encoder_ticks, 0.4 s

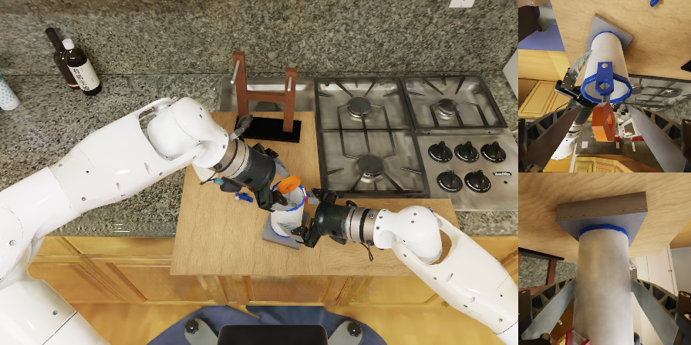R joints 118 16 -126 -123 -117 -23 -27, 414 -36 114, 39 82 -43, -90 43 0, 75. L joints -43 -50 32 -99 90 -34 44, 413 -39 210, 9 -66 -75, 99 15 -1, 72. Camera -3 -2 877, 57 4 -82, 3 -100 -3
3394,2228,610,652,722,1781,1741,75,1563,1482,2409,925,3068,1665,2544,72

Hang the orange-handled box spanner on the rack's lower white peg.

3394,2228,610,652,722,1781,1741,34,1556,1493,2404,903,3036,1641,2495,73
